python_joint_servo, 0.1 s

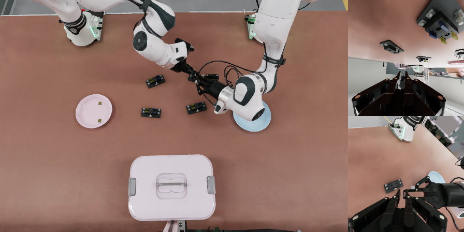R joints 20 33 42 -118 32 169 -117, 317 98 131, -13 60 -79, 68 63 37, 18. L joints -41 37 16 -112 -67 91 -30, 333 114 110, -68 -63 -37, 69 -72 -4, 16. Camera 869 28 1034, -35 -3 -94, -1 100 -2
right.servo_j([0.344, 0.571, 0.742, -2.062, 0.558, 2.951, -2.035])
right.gripper.move(0.018)
left.servo_j([-0.712, 0.639, 0.283, -1.956, -1.165, 1.585, -0.525])
left.gripper.move(0.016)

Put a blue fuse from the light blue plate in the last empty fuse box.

right.servo_j([0.347, 0.578, 0.741, -2.056, 0.555, 2.959, -2.039])
left.gripper.move(0.000)
